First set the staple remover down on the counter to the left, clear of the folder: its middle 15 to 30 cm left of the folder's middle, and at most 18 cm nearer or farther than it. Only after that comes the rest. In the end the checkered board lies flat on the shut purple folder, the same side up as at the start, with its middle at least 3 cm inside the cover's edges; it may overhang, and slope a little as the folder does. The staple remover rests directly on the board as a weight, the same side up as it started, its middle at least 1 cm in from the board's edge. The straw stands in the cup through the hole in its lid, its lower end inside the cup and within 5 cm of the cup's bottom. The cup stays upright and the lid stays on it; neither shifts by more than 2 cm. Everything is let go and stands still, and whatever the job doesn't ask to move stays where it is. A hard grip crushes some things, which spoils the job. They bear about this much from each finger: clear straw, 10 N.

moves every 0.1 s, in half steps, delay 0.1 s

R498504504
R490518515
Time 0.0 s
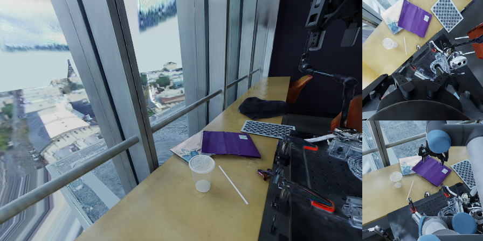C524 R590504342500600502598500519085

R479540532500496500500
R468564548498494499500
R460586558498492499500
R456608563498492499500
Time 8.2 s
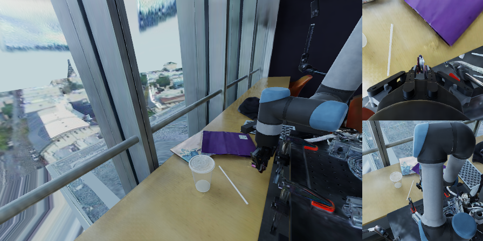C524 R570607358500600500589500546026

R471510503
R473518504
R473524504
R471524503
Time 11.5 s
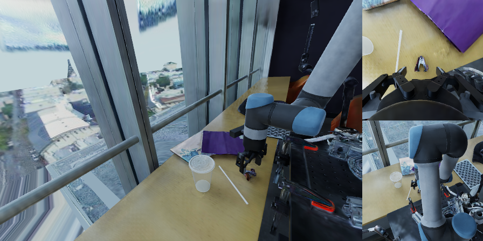C524 R561610359500600500589500546085

R500468500
R500464500
R501462498
R501468498
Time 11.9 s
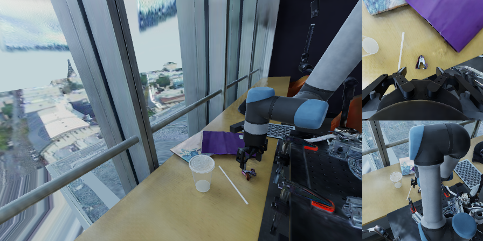C524 R561605359500600500589500546085

R501480498
R500492500
hold
hold
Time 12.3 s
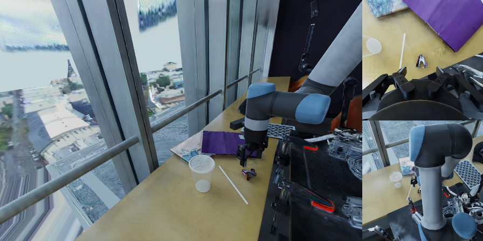C524 R561602359500600500589500546085

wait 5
R505490507
R520468535500506500500
R543432573500512500500
R572396608501518503500
R603364627501522503500
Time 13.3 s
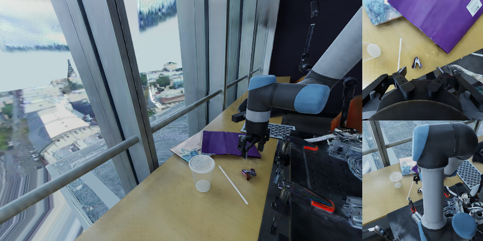C524 R566594367500600500591500542085

R633342629503526504500
R662322617504528502500
R682314592505528503500
R694312562505530503500
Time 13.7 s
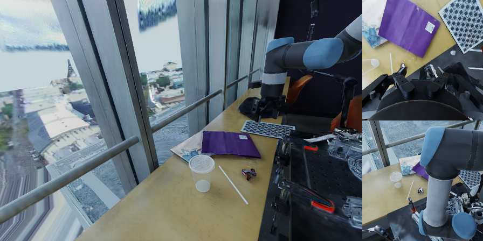C524 R590566388499600501596501527085

R690320526504530502500
R676334496504528502500
R651356471504524500500
R621382460504520500500
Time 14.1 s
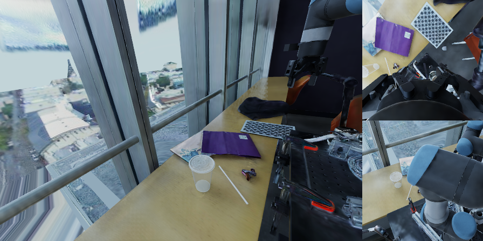C524 R623535392498600503600502509085

R587412460503516499500
R552446473502510501500
R522476489
R505492498
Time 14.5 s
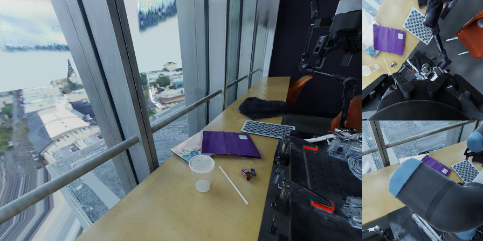C524 R638521385498600505600502500085

hold
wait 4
R512500511496502503500
R546500533492508511500
R593500560483514523500
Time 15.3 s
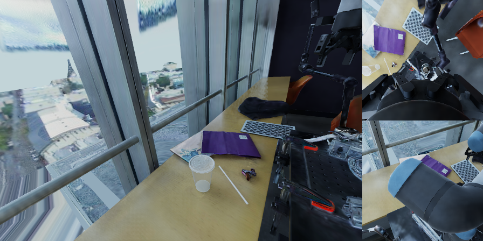C524 R640520386497600504600503499085

R633502577481520535500
R654504577483522541500
R649504561489522537500
R609504537495516527500
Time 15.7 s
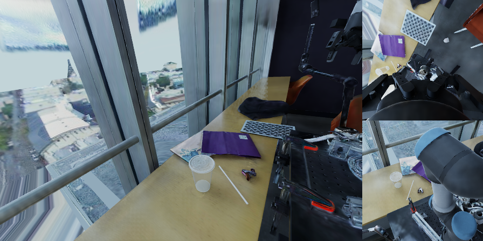C524 R662520398476597496596523486085

R552504516498508512500
R513504505
hold
hold
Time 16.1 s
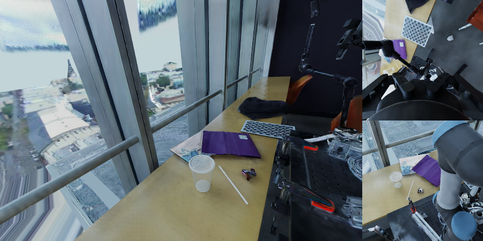C524 R672520402468595496593531481085

hold
R502508505499500502500
R505524521500498509500
R510550546501498519500
R516578567505498530500
R521602584507500538500
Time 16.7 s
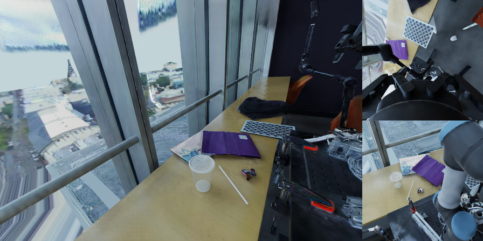C524 R673526407461592496591537482085

R526624593509500543500
R528642596510502546500
R530656593513506548500
R530664584516510547500
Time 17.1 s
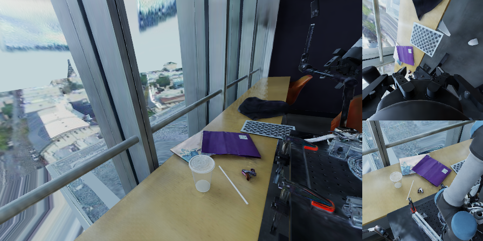C524 R678548423438579501578561484085

R527666573517512545500
R525660560517512541500
R520648547515514535500
R516626533515514528500
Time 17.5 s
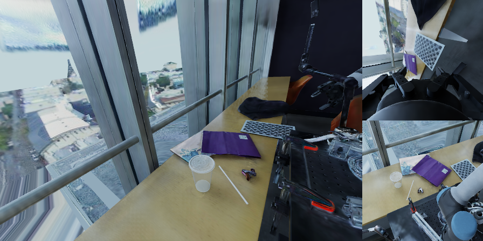C524 R682577436420558513557581487085

R511598522509512521500
R507562513507508513500
R503528506502504505500
R502508501
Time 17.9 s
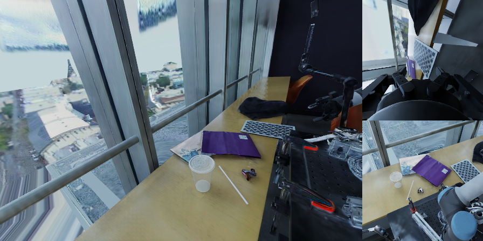C524 R684593440415547521546588488085

hold
hold
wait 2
R496512500502498505500
R489538499504496518500
